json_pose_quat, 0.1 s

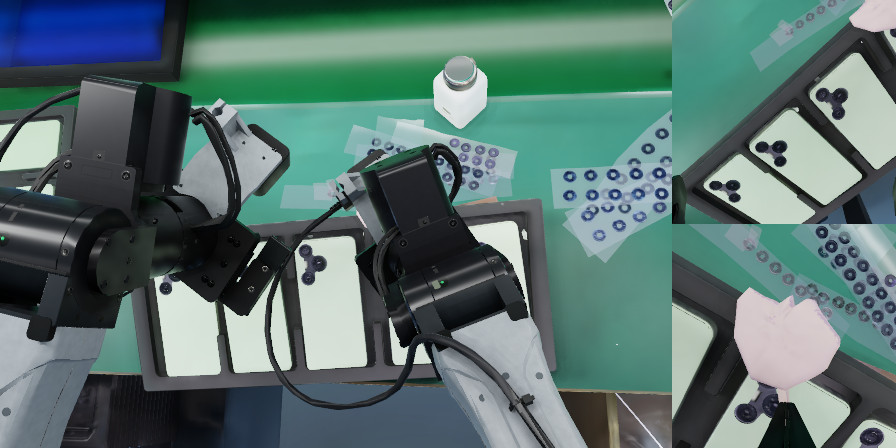R 295 -42 127, 40 21 -89, 59 -81 7, 0. L 277 111 240, 31 -8 -95, -58 -81 -12, 98. Camera 130 -74 770, 27 15 -95, 3 -99 -15
{"right": {"position": [0.295, -0.042, 0.127], "rotation": [0.037, -0.922, -0.309, -0.229], "gripper": 0.000}, "left": {"position": [0.277, 0.111, 0.240], "rotation": [0.010, -0.937, 0.310, -0.161], "gripper": 0.098}}

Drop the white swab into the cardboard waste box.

{"right": {"position": [0.257, -0.117, 0.139], "rotation": [-0.007, -0.944, -0.217, -0.247]}, "left": {"position": [0.278, 0.071, 0.196], "rotation": [0.061, -0.875, 0.465, -0.122]}}
